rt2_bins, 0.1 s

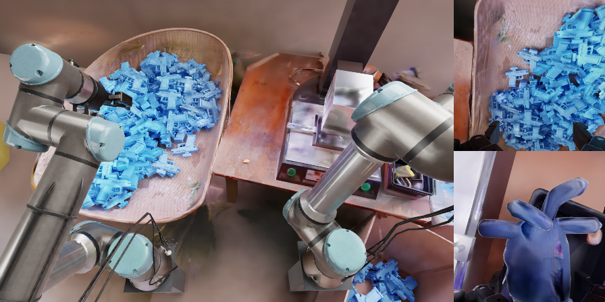R 420 -702 576, -1 0 -100, 1 -100 0, 87. L 376 357 889, 47 -2 -88, 2 100 -2, 87. Camera -160 9 1461, 54 2 -84, -1 -100 -3

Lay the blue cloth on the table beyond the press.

0 128 128 128 128 128 128 118 128 128 128 128 128 128 1
